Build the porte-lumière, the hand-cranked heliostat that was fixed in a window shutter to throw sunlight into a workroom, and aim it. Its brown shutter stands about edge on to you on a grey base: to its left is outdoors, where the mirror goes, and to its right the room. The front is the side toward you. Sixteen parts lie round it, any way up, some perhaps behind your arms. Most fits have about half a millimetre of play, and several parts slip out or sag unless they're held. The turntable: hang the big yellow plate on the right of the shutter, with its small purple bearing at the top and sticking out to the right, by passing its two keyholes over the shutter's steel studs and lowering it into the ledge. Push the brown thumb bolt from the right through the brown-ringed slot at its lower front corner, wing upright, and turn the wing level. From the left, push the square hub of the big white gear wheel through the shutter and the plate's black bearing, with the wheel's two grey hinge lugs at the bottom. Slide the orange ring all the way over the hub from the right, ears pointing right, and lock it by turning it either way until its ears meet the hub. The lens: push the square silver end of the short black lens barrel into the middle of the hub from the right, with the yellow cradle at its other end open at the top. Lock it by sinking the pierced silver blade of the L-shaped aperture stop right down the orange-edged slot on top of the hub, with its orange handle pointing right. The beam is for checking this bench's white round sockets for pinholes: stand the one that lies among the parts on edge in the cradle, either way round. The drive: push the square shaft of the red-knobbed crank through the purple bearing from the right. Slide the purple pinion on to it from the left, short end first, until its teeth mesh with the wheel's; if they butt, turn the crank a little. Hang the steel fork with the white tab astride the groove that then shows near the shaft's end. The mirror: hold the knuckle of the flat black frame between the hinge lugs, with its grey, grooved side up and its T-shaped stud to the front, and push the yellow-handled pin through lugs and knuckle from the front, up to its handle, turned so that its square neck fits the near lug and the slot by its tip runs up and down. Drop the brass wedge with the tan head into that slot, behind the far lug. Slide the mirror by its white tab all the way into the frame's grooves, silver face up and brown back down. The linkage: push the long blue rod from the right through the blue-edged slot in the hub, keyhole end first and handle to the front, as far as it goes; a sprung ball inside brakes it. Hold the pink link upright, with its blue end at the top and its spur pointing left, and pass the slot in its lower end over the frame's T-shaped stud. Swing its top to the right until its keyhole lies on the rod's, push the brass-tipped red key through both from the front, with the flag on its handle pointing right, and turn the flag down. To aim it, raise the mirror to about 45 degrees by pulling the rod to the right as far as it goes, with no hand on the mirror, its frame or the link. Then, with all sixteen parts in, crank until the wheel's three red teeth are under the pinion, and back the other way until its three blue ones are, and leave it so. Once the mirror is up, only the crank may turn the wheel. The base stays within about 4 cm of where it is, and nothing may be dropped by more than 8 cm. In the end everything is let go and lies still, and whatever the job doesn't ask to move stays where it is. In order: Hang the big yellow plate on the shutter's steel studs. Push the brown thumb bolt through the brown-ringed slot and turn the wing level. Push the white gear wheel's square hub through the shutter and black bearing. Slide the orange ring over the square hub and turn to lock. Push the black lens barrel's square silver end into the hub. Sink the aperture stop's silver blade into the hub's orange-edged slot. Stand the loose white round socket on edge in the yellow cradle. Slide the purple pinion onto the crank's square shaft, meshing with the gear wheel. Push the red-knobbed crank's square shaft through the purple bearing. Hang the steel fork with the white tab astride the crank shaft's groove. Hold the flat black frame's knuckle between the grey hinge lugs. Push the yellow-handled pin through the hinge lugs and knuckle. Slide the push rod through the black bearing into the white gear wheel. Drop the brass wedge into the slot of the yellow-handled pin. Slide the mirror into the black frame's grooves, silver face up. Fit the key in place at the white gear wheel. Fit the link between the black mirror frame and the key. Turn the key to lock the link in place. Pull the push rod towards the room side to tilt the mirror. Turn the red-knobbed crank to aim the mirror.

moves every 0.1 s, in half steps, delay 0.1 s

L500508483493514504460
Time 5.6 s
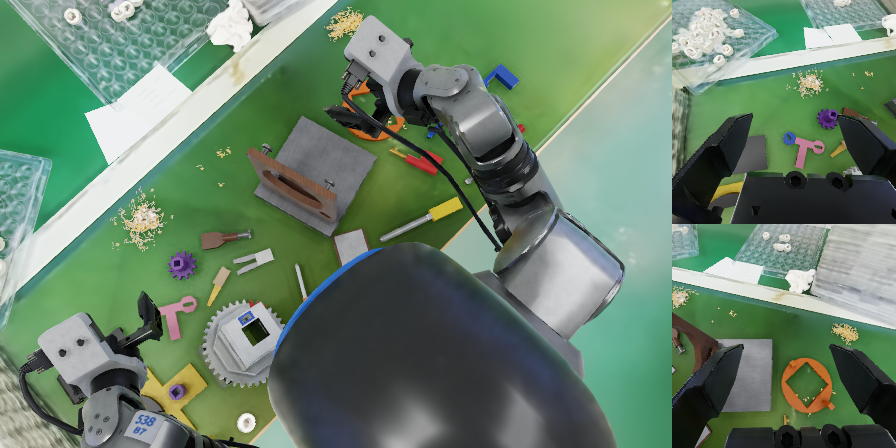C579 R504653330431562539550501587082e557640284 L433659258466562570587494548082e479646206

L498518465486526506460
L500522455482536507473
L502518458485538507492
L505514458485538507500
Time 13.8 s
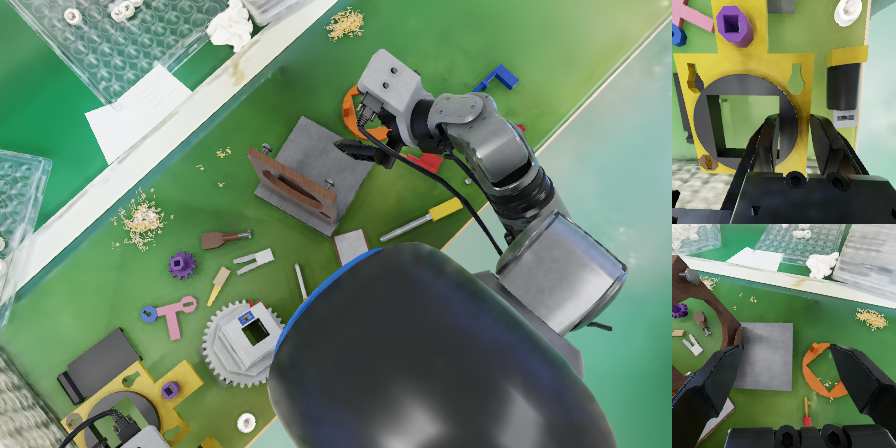C579 R507657318428563528544510589082e563641276 L442675214516596522562507422028e471618179

R532508436491486497500 L509460540517514511490
R535508436491484494500 L513452544519518513490
R536510437493484493500 L515450545520520514490
R535508433493482493500 L519452546520522514490
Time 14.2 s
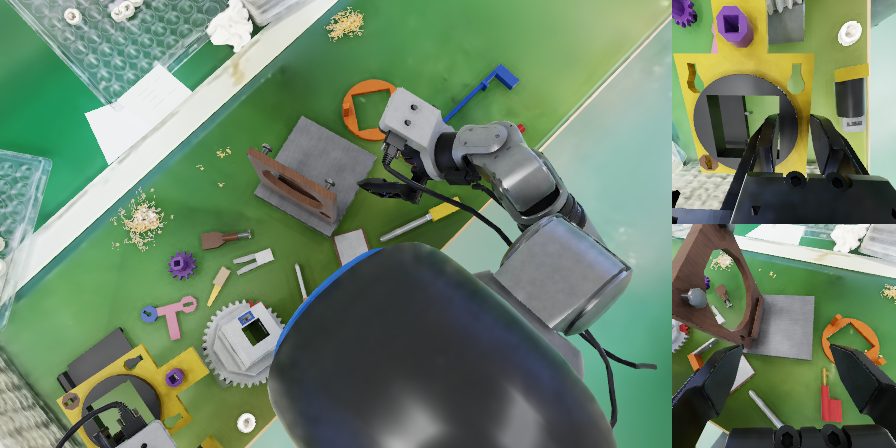C579 R514660306428567518537515592082e571638268 L444669220512595529554518418028e472616177

R530506429491480494500 L523454548521524513490
R526506428490480493500 L526456548520522511490
R518502422487480499500 L530460546520522511490
R511498415486478503500e562428480 L533462546520524511490
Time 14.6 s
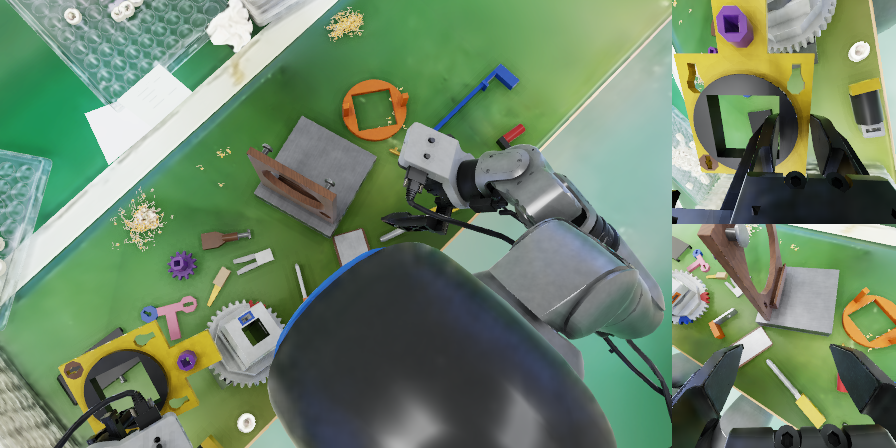C579 R521662295431572507528518594082e578632261 L448661228510592538540531414028e473615176

R502490415486478509500 L533466544518524510490
R482474415485482521500 L537468545520526511490
R470464417485486530500e529440479 L541466549523526511490
R470464428488488530500 L537472542520522511490
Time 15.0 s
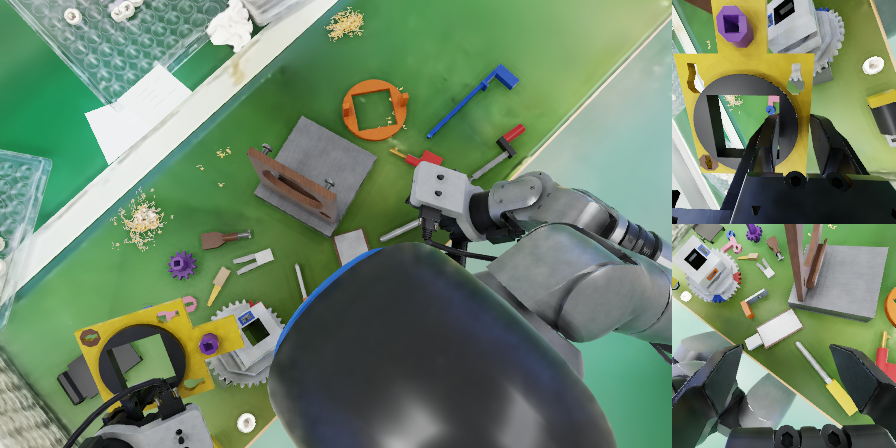C579 R523662281429571494518526595082e587621257 L453655235510588546524543413028e473616176

R461456445490498535500 L539474543521524513490
R456450457490504541500 L543474548526528514490
R453444471492510543500 L547474558530530515490
R455444481493512541500 L550478558530530515490
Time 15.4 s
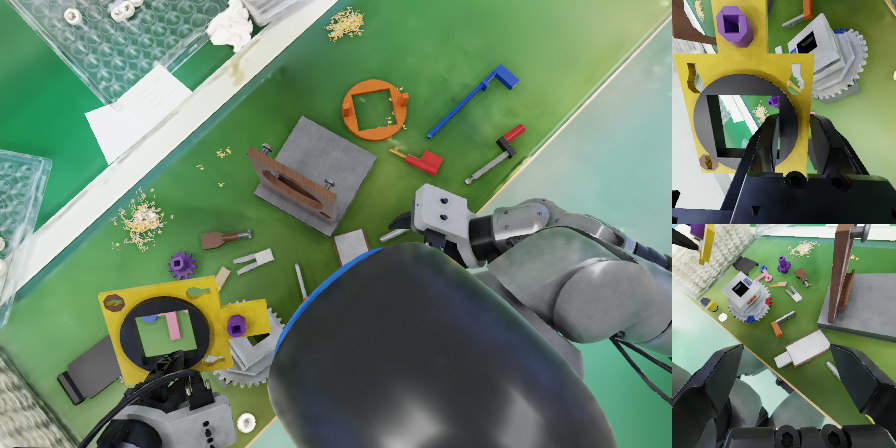C579 R517656273416554490511535593082e589616252 L460649244511581557507557418028e473617177

R463450492495516537500e493496470 L546482559531530514490
R472454497496518533500e496494476 L544486560533530512490
R479464504496518527500 L542490560533528512490
R483470506495516523500 L542492560531528514490
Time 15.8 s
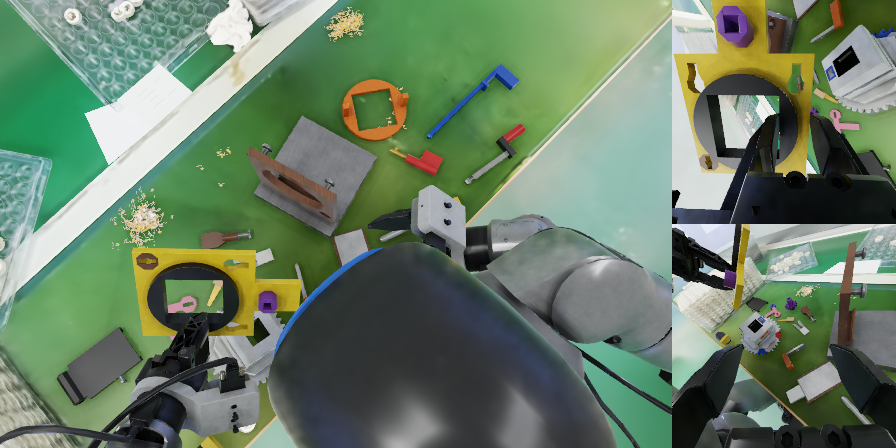C579 R510647273406534498512537592082e587617247 L466645255515570570487572431028e471621180

R490482502494510514460 L543496562530530515490
R497492497493506507460 L543498562530532515490
R500498494494502503460 L531504539517522508490
R501498496494502500472e509488508 L527510532513520507490
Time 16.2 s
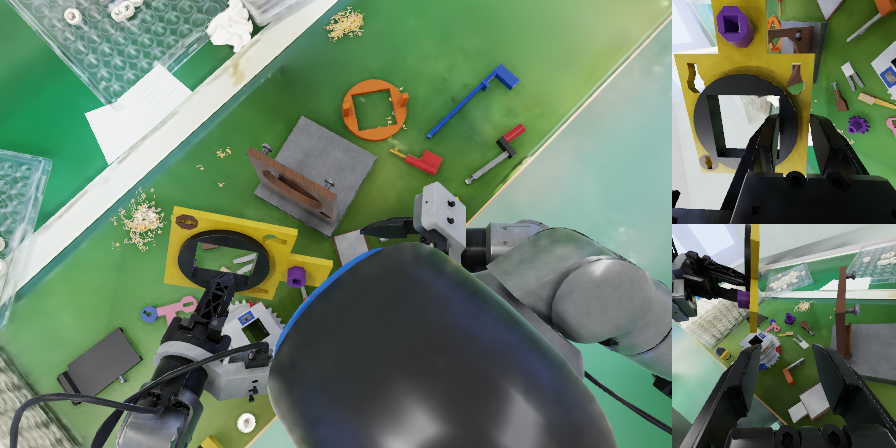C579 R508644274404527503513538592042e586617245 L472642266522557579468581450028e468627187

R501498496494502500485e511488511 L530508532511520508490
R500498494493502501500 L529504537513520510490
R500498497 L523506522509514506490
L520508520507512504490
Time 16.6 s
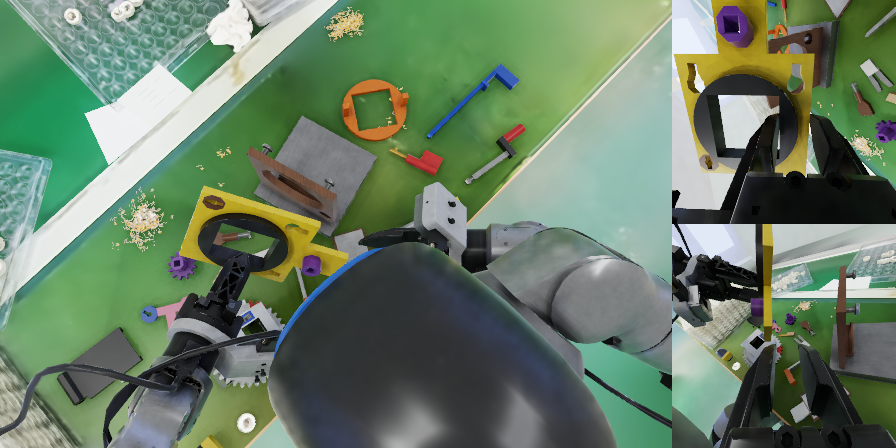C579 R508644274404527503514540591021e587616246 L476643271527553580458581460028e466631192

L521506518506512506490
L520504520507514507490
Re509492517 L520504517506512506490
Re510490518 L519504515504512504490
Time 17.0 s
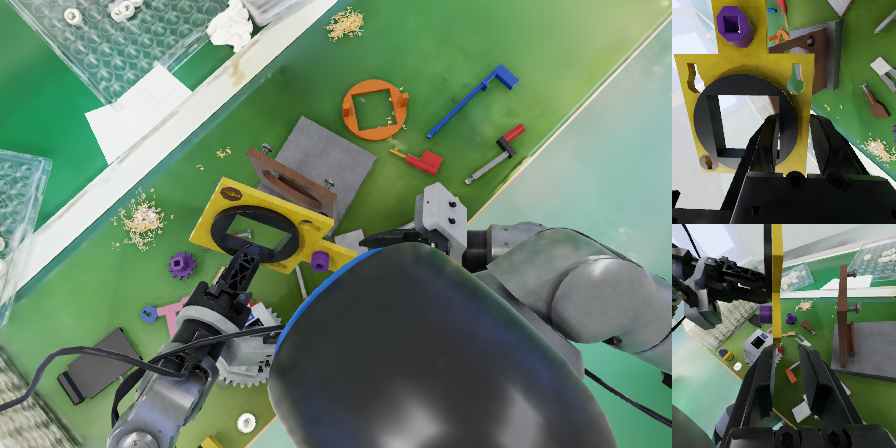C579 R508644273404527503514540590021e587616246 L478644274530552580452581465028e465632196

L519502515504512504490
L519504515506512506490
L514502511506508503490
L510502507
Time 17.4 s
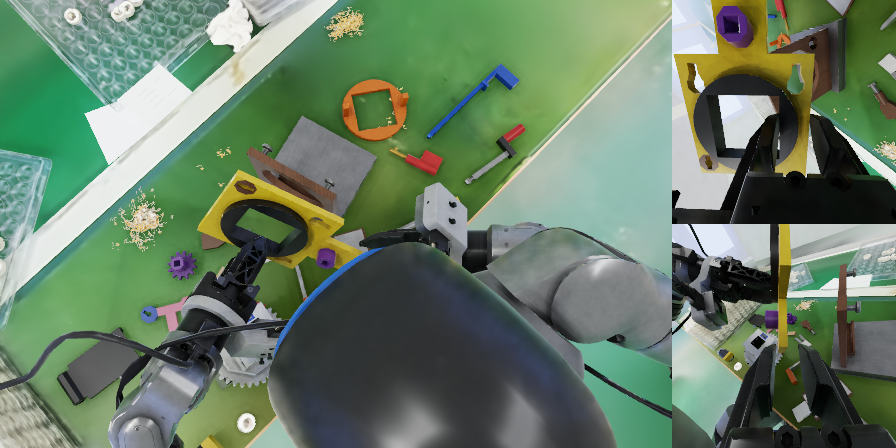C579 R508644273404527503514541590021e588615248 L480644276533552579447579470028e464633198

L509498506
L509498506
L509498506
L507498504
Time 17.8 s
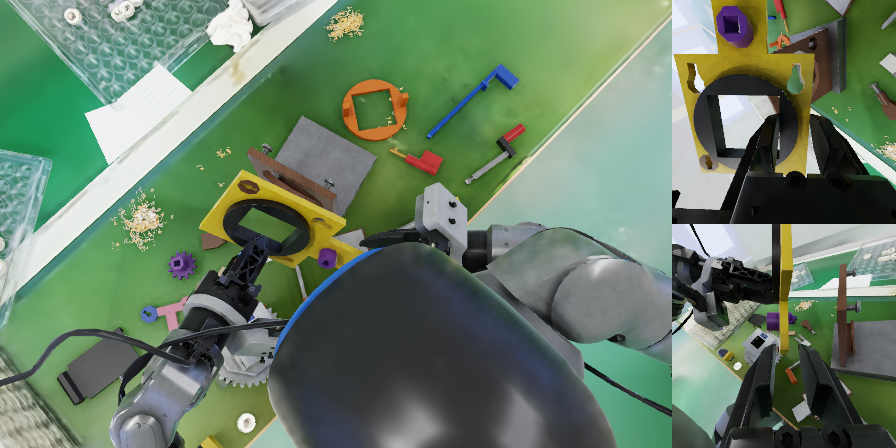C579 R508644273404527503514541590021e588615248 L480645277533551579447579471028e464633199

L506498503
L504498501
hold
hold
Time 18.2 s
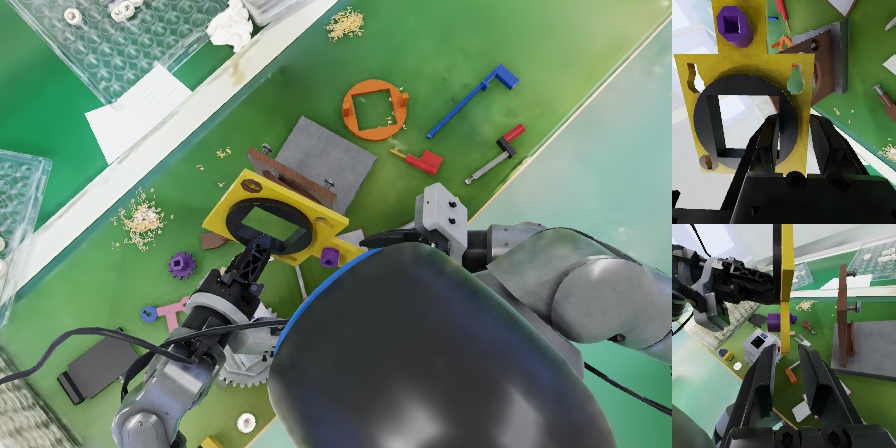C579 R508644273404527503514540590021e588615249 L481645277534551579447580471028e464634199

hold
R491506497
R483510495499498501500
R479516493
R482518493
R489514494
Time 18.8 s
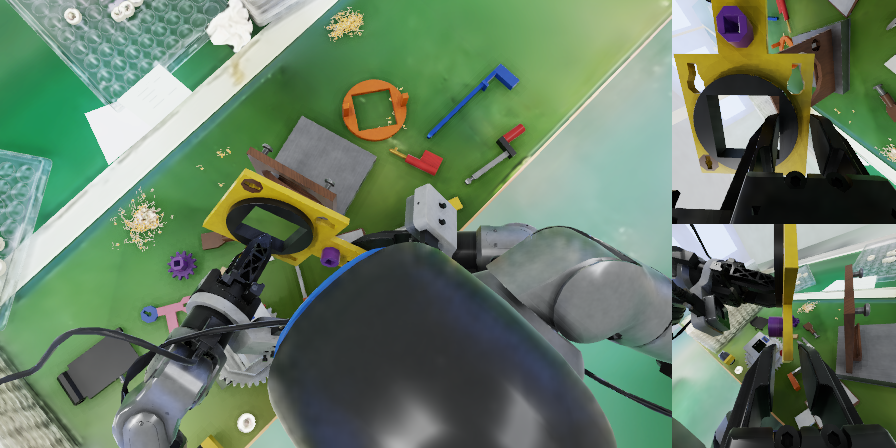C579 R505645273403525502512542590021e587618250 L481645277534551579447580472028e464634199

R490512496
R487510499e499512518
R486508500e499514521
R489508497
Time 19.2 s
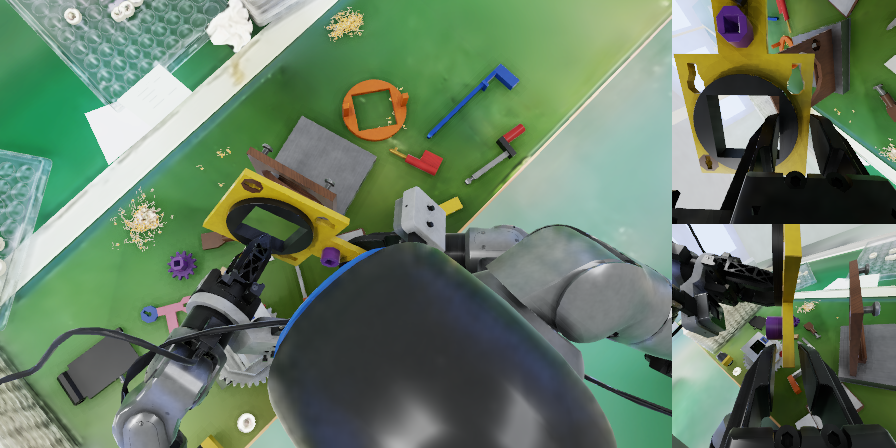C579 R503647273403526502513541590021e586621251 L481645277534551579447580472028e464634199

R487504499
R490506499
R491504497
R496504499
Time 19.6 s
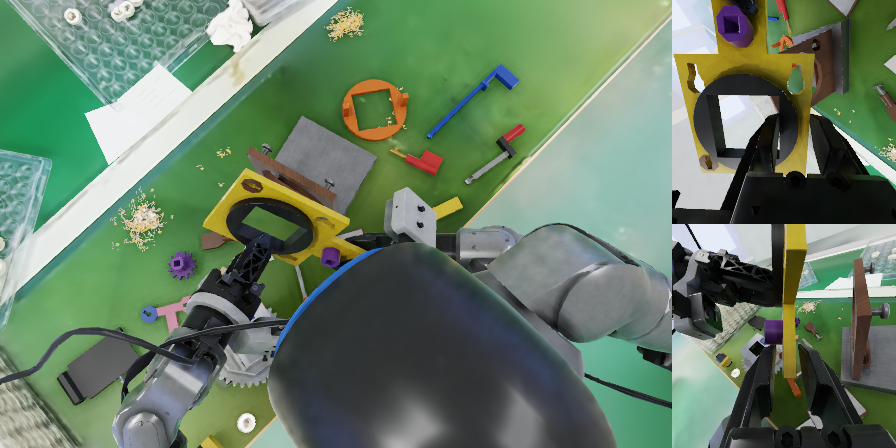C579 R501647273403526502513542590021e585623253 L481645277534551579447580472028e464634199

hold
R500502500500500500480
R500502500500500500480
R500500500500500500493e503498508
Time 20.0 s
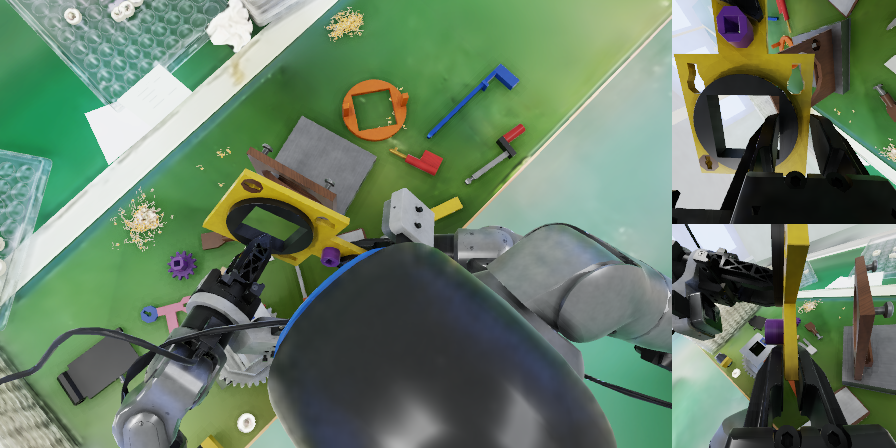C579 R500648272403526502513542590008e585624253 L481645277534551579447580472028e464634199

R500500500500500500494e503498508
R500500500500500500494
hold
hold
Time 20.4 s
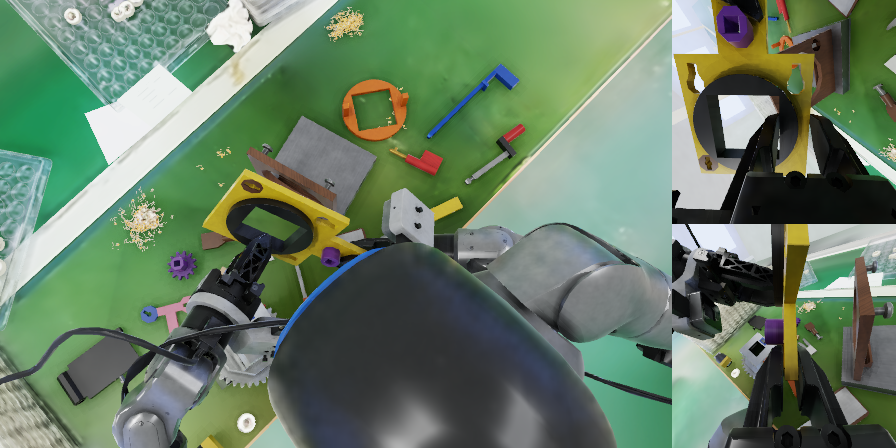C579 R500648272403526502513541590008e585624254 L481645277534551579447580472028e464634199

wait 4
L500500500500500500514
L500500500500500500508
L500500500500500500506
R499496499
R499496499
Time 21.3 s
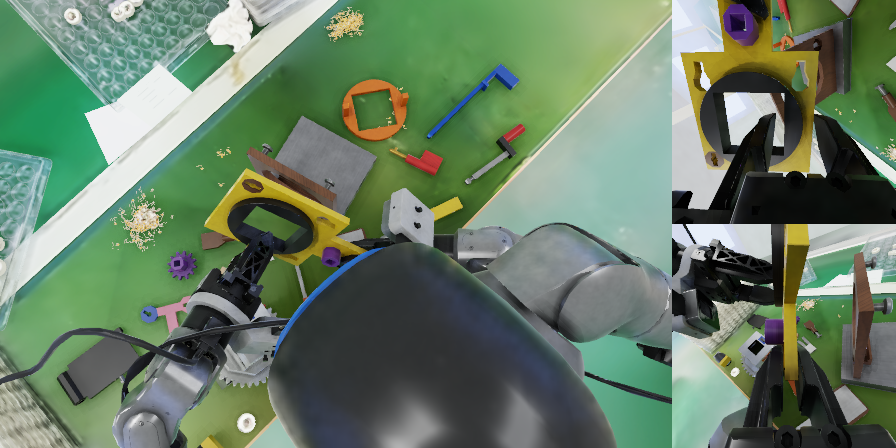C579 R501648272404527502513542590008e585624254 L481644277534550580447580472036e464634199

R499496499
R499496499 L496498493
L493492487
L490484473
L488476466
L493482476
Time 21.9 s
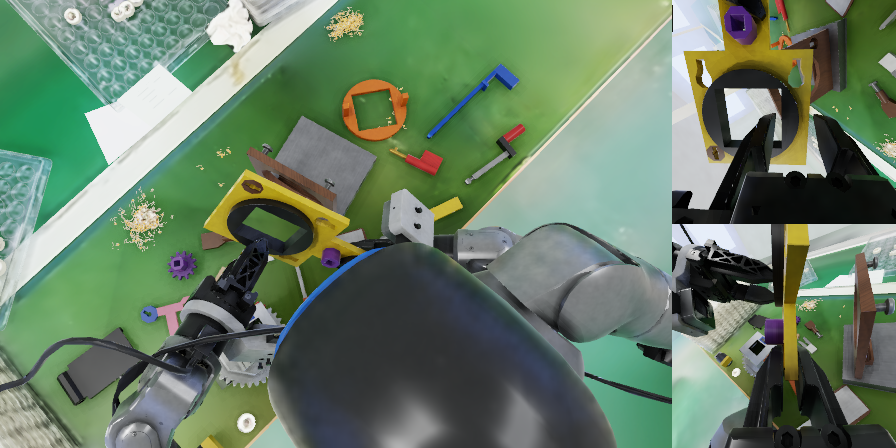C579 R501648272404526502513542590008e585623254 L479643274533551579446579471036e464632197

L498486490
L500494497
hold
hold
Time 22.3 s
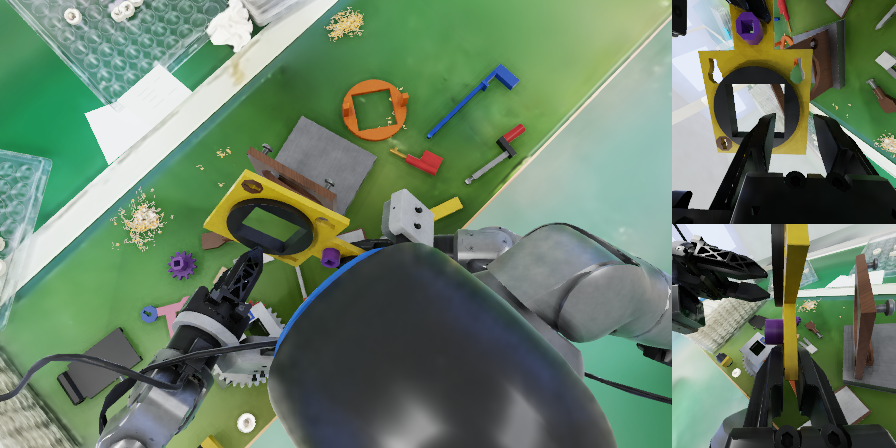C579 R501648272403526502513542590008e585623254 L479641272534550580446580472036e464630194

hold
hold
hold
hold
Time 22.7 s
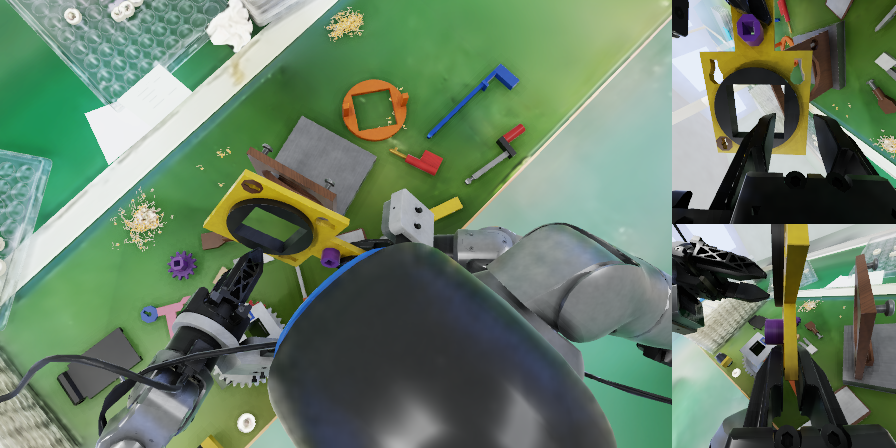C579 R500648272403526502513542590008e585623254 L479641272534550580447580472036e464629194

R520520508511490494494 L506488497489492503488
R538540518524480487494 L511472494477484509488
R554554525531474483494 L506480494469480509494
R557552533534474483494 L494502494465478505500
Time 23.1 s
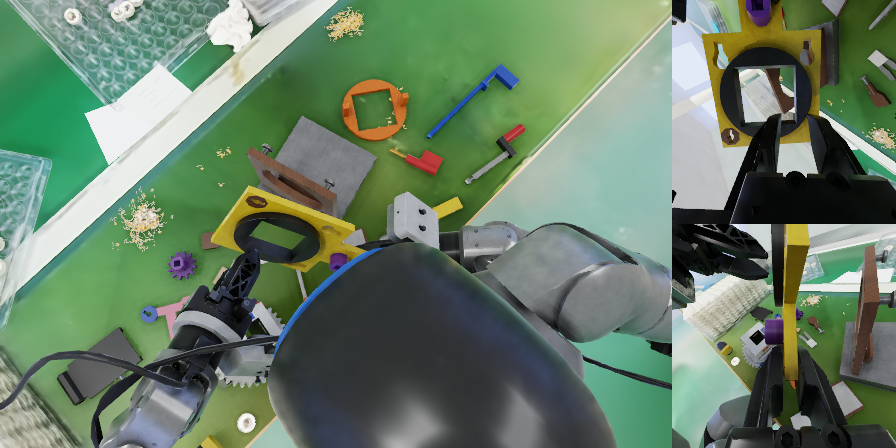C579 R504651272405529494505536593008e587622257 L479638272527557577445575463025e461627195

R558546532534472483494 L479522496460476500500
R558542532532470481494 L473530496460474500500
R557536533530470481494 L470534496459474499500
R556532538530470481494 L469536497459474499500
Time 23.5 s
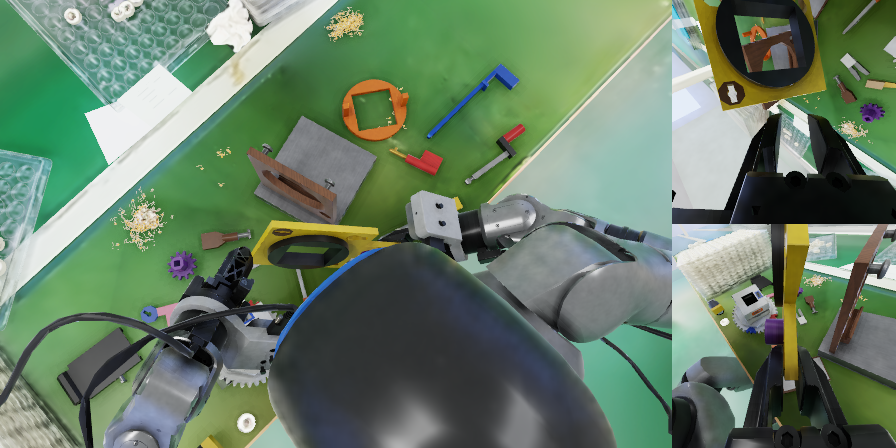C579 R514659275410540482489520597008e589618262 L475640271515573566450564441025e457625201

R553526541530470481494 L470536499459474496500
R551522545530468481494 L472538500459474496500
R547518549530468481494 L472536503458472495500e481480545
R544514555530468484494 L473536504459472496500e481474545
